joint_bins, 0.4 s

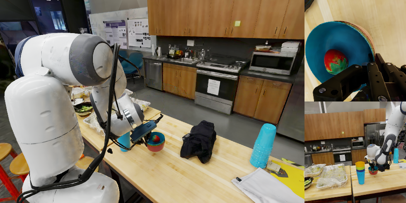R joints 16 2 -3 -150 -45 160 -8, 459 99 88, 26 -18 -95, -83 45 -31, 8. Camera -103 -337 706, 74 50 -45, 53 -84 -6

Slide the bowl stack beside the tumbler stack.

125 124 134 109 87 135 175 0
